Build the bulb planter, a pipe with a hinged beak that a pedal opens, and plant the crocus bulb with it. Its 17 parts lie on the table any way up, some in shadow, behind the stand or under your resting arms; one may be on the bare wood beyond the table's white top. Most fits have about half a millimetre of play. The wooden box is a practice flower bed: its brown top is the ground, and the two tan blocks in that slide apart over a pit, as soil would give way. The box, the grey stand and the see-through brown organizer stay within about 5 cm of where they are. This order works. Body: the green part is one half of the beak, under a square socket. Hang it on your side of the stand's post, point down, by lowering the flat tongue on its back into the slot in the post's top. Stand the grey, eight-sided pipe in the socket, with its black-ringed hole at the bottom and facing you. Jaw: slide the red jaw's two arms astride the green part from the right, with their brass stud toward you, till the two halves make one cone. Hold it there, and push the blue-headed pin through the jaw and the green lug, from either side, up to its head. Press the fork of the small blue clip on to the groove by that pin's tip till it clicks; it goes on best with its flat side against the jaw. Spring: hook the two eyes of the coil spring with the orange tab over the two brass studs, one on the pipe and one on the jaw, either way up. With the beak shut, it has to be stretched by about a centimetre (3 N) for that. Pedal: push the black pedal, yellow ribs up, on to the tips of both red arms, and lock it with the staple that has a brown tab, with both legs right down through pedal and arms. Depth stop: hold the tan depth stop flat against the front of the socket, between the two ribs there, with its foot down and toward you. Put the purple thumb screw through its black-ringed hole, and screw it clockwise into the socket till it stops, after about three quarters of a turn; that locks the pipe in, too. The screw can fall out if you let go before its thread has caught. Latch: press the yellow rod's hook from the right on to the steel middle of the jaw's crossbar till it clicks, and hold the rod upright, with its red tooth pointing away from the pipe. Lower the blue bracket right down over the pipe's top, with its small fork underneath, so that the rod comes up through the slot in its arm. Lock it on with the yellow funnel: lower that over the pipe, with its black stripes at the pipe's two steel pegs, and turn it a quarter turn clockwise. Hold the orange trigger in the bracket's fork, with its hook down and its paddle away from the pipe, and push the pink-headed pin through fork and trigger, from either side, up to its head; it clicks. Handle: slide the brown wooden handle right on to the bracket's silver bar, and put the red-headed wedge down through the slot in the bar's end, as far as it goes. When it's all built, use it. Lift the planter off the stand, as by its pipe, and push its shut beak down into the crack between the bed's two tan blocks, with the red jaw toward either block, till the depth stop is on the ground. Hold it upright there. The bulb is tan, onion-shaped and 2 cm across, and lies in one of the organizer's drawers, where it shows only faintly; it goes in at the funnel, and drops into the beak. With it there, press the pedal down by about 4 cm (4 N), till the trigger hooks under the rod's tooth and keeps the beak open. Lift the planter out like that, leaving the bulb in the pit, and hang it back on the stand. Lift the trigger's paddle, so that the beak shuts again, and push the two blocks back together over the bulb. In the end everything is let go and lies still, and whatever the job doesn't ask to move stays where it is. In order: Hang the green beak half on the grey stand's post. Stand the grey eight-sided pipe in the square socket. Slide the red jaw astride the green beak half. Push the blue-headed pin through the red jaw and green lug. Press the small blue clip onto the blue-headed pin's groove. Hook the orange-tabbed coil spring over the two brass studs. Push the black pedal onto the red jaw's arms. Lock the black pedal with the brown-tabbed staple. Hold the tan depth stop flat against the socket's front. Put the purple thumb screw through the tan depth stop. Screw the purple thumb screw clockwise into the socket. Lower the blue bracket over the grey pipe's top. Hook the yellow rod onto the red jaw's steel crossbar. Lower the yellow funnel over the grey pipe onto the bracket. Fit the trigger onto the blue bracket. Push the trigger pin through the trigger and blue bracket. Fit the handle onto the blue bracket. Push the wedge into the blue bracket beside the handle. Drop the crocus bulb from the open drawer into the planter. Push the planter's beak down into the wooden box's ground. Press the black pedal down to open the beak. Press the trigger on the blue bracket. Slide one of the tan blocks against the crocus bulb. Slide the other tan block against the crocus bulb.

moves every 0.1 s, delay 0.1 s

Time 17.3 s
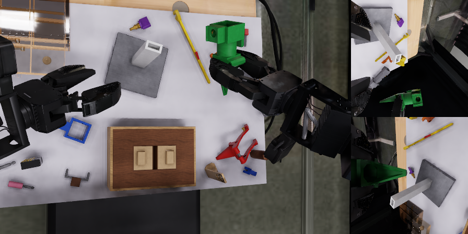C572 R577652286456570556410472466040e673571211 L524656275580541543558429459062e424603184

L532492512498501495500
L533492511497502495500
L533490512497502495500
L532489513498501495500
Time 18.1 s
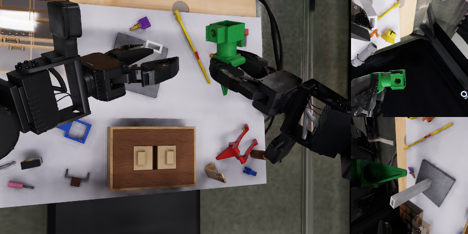C572 R577652286456570556410472466040e673571211 L550647286587532538546419463062e434591212

L528488512498502497500
L519492508
L515493506499500498500
L515493506498500498500
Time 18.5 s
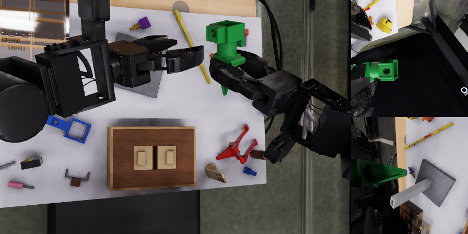C572 R577652286456570556410472466040e673571211 L559643289588530536543417464062e440587220

L515493506
L512494505
L509495504499500499500
L507496503
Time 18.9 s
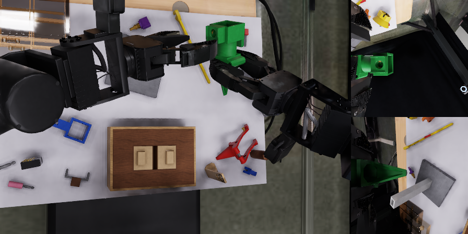C572 R577652286456570556410472466040e673571211 L564641291589529535541416465062e443586224

L507497503
L507497503499500499500
L506497503
L506497503
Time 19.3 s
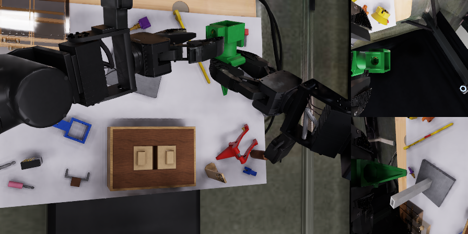C572 R577652286456570556410472466040e673571211 L566640293589528535541415466062e444586226

L504498502
hold
hold
hold
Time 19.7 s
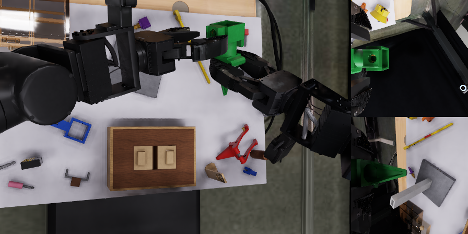C572 R577652286456570556410472466040e673571211 L567639293589528535540415466062e446585227

L509503504
L516505506
L515505504
L512504504
L510504505
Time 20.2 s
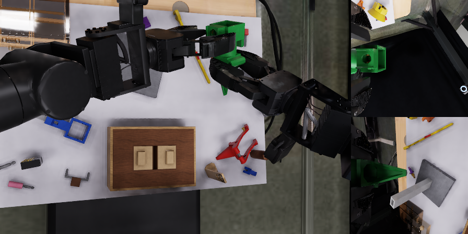C572 R577652286456570556410472466040e673571211 L573641295589528535540415466062e450586231

L510503503
L508503503
L506502502
L505502502
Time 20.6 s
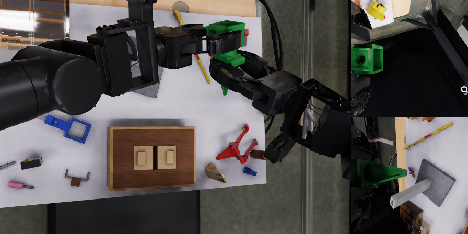C572 R577652286456570556410472466040e673571211 L576642297589528535541415466062e453586233

L506501502
L507502502
L505501502
L502501501
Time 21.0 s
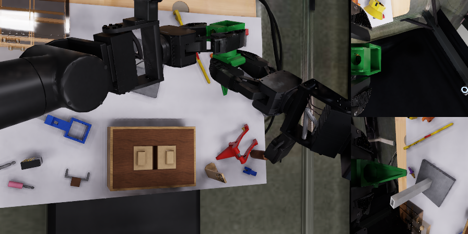C572 R577652286456570556410472466040e673571211 L578643297589528535540415466062e454587235

hold
hold
hold
L500500499500501500460
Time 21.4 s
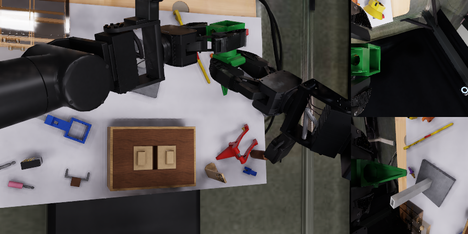C572 R577652286456570556410472466040e673571211 L578643298589528535540415466062e455587235

L500500499500501500460
L500500500500500500460
L500500500500500500460
L500500500500500500460
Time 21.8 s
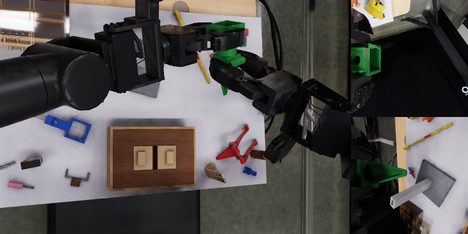C572 R577652286456570556410472466040e673571211 L578643297589528535540415466048e455587235

L500500500500500500460
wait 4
R500500500501500500514
R500499500501500500510
R500500499500500500509
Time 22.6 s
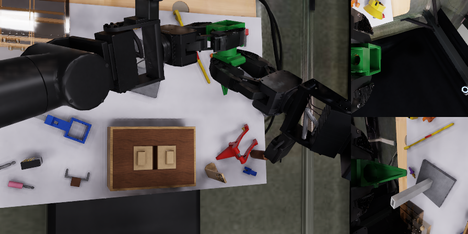C572 R577651287456569557410472465046e673571211 L578643298589528535540415466048e455587235

R500502498
R500501498
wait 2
R506492491
R512483484
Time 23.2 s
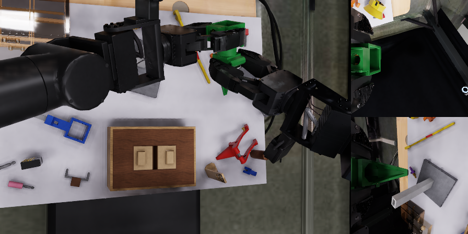C572 R578650285456570557410472466049e675573208 L578643297589528535540415466048e455587235

R514478481
R515477480
R522476478
R528475477
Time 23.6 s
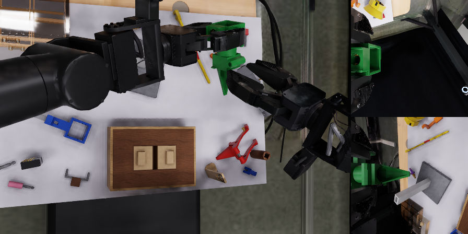C572 R585642277457570556410472466049e682582196 L578643297589528535540415466048e455587235

R529475477
R529474478
R530472479
R531471480
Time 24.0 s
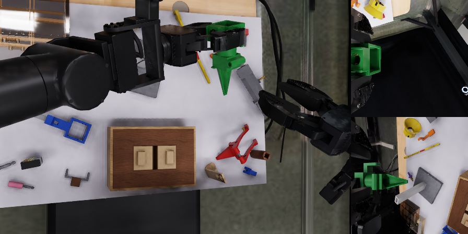C572 R598633267456571555410472466049e687604186 L578643297589528535540415466048e455587235

R519481490
R507493500
hold
hold
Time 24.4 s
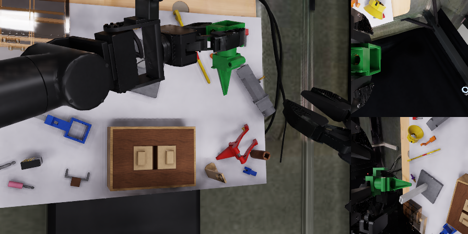C572 R602628264456570557410472466049e686613184 L578643297589528535540415466048e454586234

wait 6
L494501501501500501490e497498498
L479505502504498505490e490492491
L458507504509497509490e480486480
L441507503512495511490e471482470
L431505500513494512490e466482461
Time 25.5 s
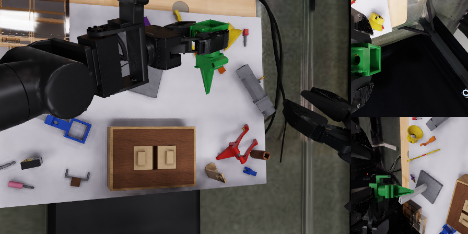C572 R602628264456570557410472466049e686613184 L564646298585534541550424459048e448583227

L432501493513494511490e465486454
L439494487513494507490e466492451
L452489481512495503490e469499451
L468487478511497501490e474506455
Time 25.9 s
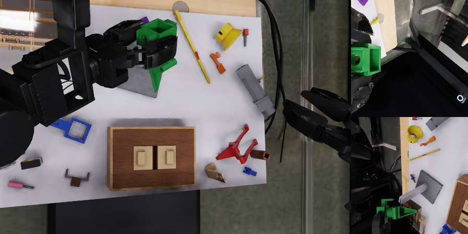C572 R602628264456570557410472466049e686613184 L540645292577535553562438451048e436580210

L482485478509498499490e479511462
L492485482507499497490e485511472
L497488489505499497490e492508483
L499494496e497503493
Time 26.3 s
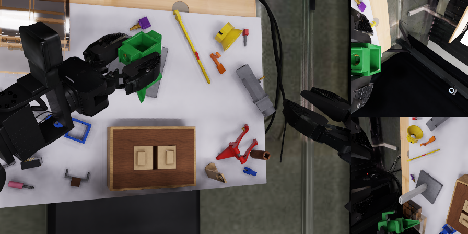C572 R602628264456570557410472466049e686613184 L535641285577528558561442447048e429582199

L500497499
L500498500
L500498500
hold
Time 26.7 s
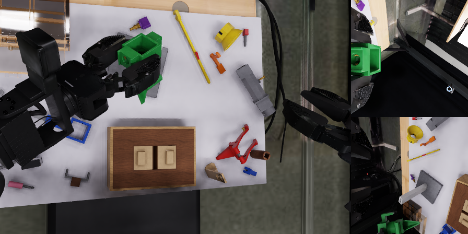C572 R602628264456570557410472466049e686613184 L535640285577528558561442446048e428583197

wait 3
L498500501e499501498
L492505501501498502490e497505494
L484511503503496505490e494511488
L478516503504494507490e492517483
L475518502505492507490e491523479
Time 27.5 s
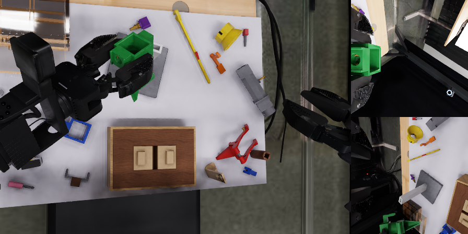C572 R602628264456570557410472466049e686613184 L530644286572530563568448448048e427588193

L475520501506491507490e491530477
L479521500507491508490e493537477
L485520499508491507490e496542479
L494517498509492506490e499545483
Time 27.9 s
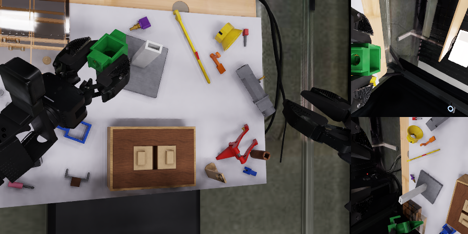C572 R602628264456570557410472466049e686613184 L520652286559531575580462453048e424601185

L502513498510493505490e503547487
L511506498511493504490e507548492
L518500497511494503490e510547497
L525495495510496502490e513543502
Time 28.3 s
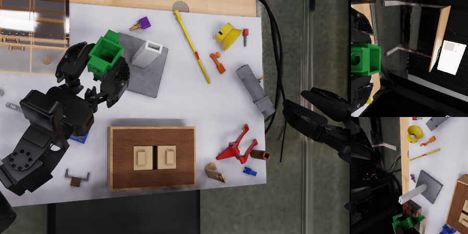C572 R602628264456570557410472466049e686613184 L523656285548523585587476457048e426619181

L526488496511496500490e514539505
L526486496511497499490e514533508
L524486495509498499490e513527508
L519487496507498499490e510519507
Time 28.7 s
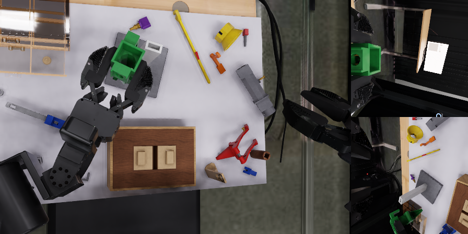C572 R602628264456570557410472466049e686613184 L532651284543510590589482459048e431632182

L512491497504499500490e507511505
L505497499e502504502
L501499500
hold
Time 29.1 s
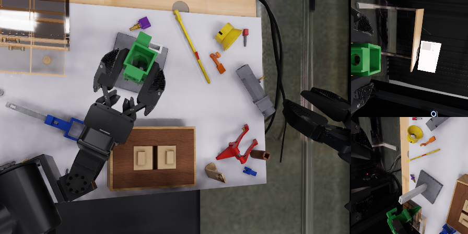C572 R602628264456570557410472466049e686613184 L535649283543507590590484459048e434638184

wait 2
L509501499504495503490
L517503498507490506490
L516504496504494504490
L514502498503495503490
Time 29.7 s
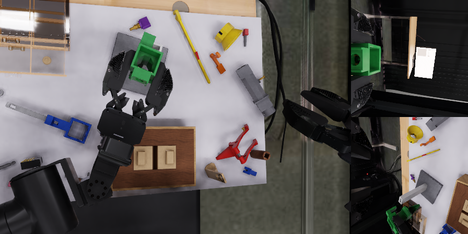C572 R602628264456570557410472466049e686613184 L540650283534504594594491466048e440646185

L513501500504493505490
L516503499503494504490
L512502500503495503490
L507505500502497502490
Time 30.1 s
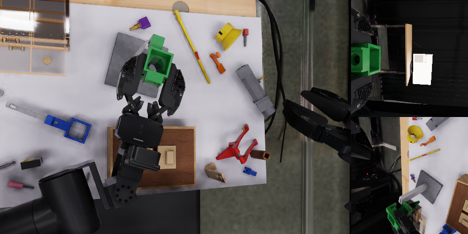C572 R602628264456570557410472466049e686613184 L544650283525500597597499475048e447654187

L504507499
L501509500
L501509499
L502510499500499501490
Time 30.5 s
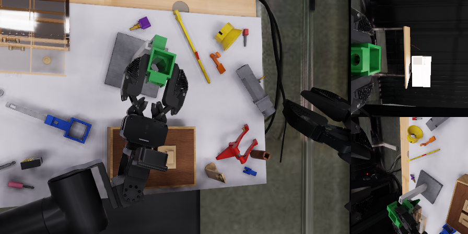C572 R602628264456570557410472466049e686613184 L545652283524500597597500476048e450656187

L502507499
L501504499
L500503499
L500503499
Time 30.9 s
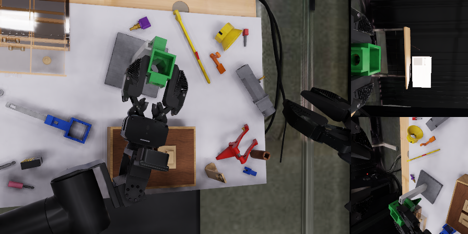C572 R602628264456570557410472466049e686613184 L546653283523499597597500477048e451657187

hold
hold
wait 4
L500503501
L500506501499500499490
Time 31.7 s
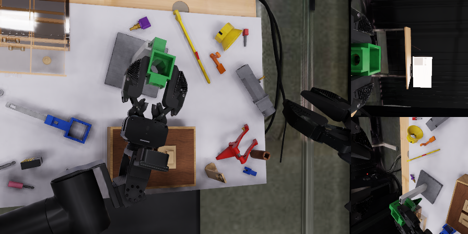C572 R602628264456570557410472466049e686613184 L546654283523500597597500477048e451657187

L500507500
L501504500
hold
hold
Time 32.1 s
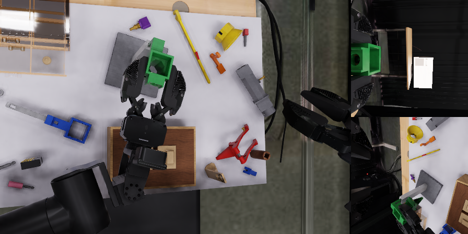C572 R602628264456570557410472466049e686613184 L545656283523500597597499477048e451657186

hold
L501500499
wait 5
L501501500
L500503500
L500505500
L500506500
L500506500
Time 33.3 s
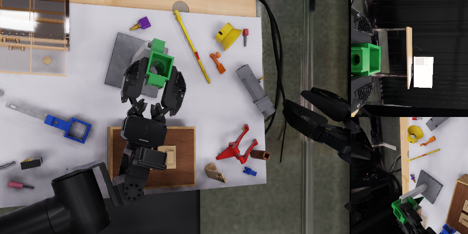C572 R602628264456570557410472466049e686613184 L546657283523500597597499477048e451658186

L500506500
L500505500
L500503500
L500502500
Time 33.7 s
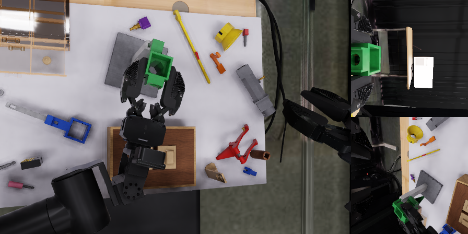C572 R602628264456570557410472466049e686613184 L546658283523500597597499477048e452658186

L500502500
hold
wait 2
L500505500
L500509500
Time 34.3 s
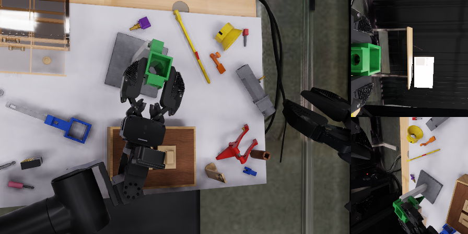C572 R602628264456570557410472466049e686613184 L546659283523500597597499477048e452658186

L500510500
L500505500
L500504500
L500505500
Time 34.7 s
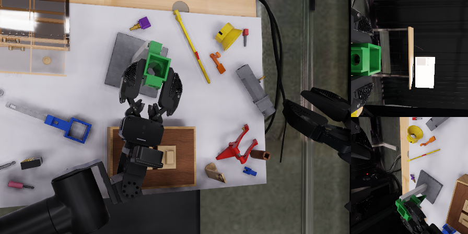C572 R602628264456570557410472466049e686613184 L546662283523500597597499477048e452658185

L500507500
L500507500
L500505500
hold
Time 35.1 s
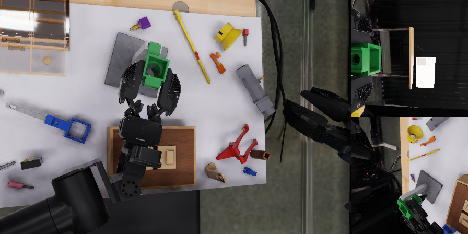C572 R602628264456570557410472466049e686613184 L546664283523500597597499477048e452659184

hold
hold
hold
L500501500500501500516
L500501500500501500516
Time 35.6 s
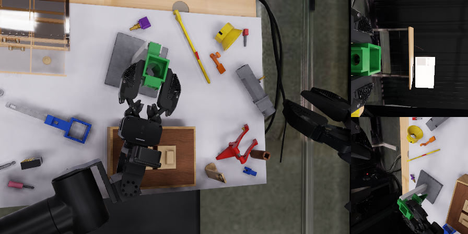C572 R602628264456570557410472466049e686613184 L546664283524500597597499476048e452659184

L500501500500500501515
L499500500500500500508
hold
hold
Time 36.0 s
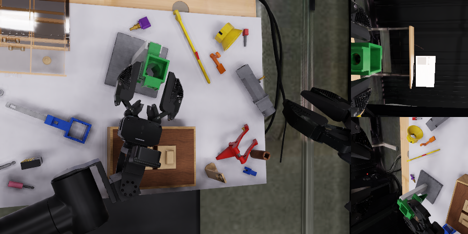C572 R602628264456570557410472466049e686613184 L546665283524500597597499476063e452659184

hold
hold
L498499494
L496498487
L495498479
